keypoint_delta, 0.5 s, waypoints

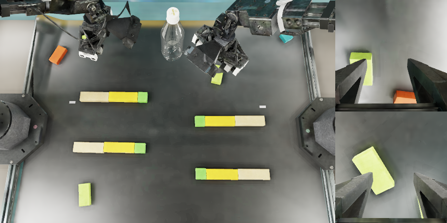R 124 654 322, -10 99 -11, -73 1 68, 42. L -212 655 389, -16 99 3, -23 -1 -97, 44. Camera 704, -1 96 27, 100 1 0

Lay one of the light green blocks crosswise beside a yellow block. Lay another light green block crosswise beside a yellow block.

R507511591514497493489497474 L469510541489500513494499503
